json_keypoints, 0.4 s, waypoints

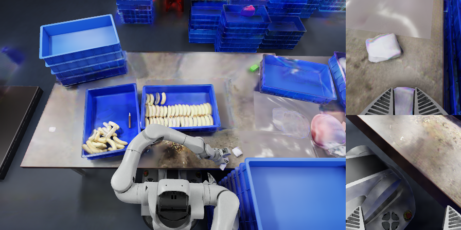R 139 -200 20, 56 26 -79, 67 -70 24, 119. L 297 -382 18, 13 -60 -79, -98 -20 0, 29. Camera -123 16 1330, 51 -1 -86, 2 -100 2
{"right": {"points": [72.7, -231.3, 114.5, 92.8, -150.9, 3.2, 185.9, -248.9, 36.2]}, "left": {"points": [281.7, -309.0, 112.3, 273.1, -386.6, 18.0, 321.0, -376.6, 18.1]}}

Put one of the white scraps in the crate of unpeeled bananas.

{"right": {"points": [72.7, -231.1, 113.7, 92.7, -150.8, 2.3, 185.9, -248.8, 35.5]}, "left": {"points": [281.0, -306.5, 125.0, 274.3, -383.6, 30.5, 318.5, -374.4, 30.7]}}
